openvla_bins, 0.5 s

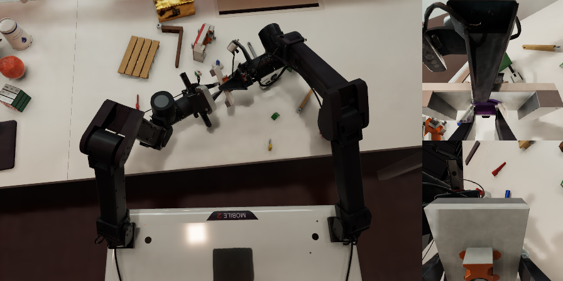R 39 -164 898, -88 38 28, 13 -37 92, 68. L 19 -154 901, 83 -50 23, 44 85 28, 21. Camera 902, -1 -33 -95

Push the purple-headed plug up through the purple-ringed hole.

127 128 127 128 127 128 231 128 128 128 128 128 128 0
